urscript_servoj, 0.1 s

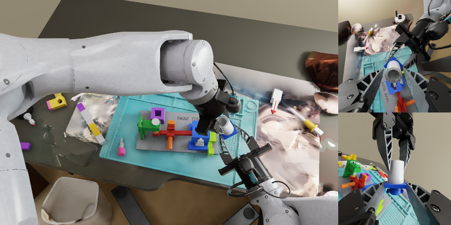R joints -15 -42 -53 -113 27 -26 -70, 396 -69 148, 85 53 3, 47 -77 43, 40. L joints -13 -60 23 -96 -54 27 -41, 399 -48 180, 1 -47 -88, -96 24 -14, 45. Camera 83 40 790, 47 7 -88, 16 -99 0
servoj([-0.2537, -0.7273, -0.9176, -1.9803, 0.4649, -0.4518, -1.2230]) # right
rq_move(131) # right
servoj([-0.2232, -1.0502, 0.4024, -1.6794, -0.9457, 0.4739, -0.7148]) # left
rq_move(117) # left

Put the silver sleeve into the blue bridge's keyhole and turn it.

rq_move(255) # right
servoj([-0.2130, -1.0518, 0.4058, -1.6794, -0.9457, 0.4762, -0.7002]) # left
rq_move(255) # left
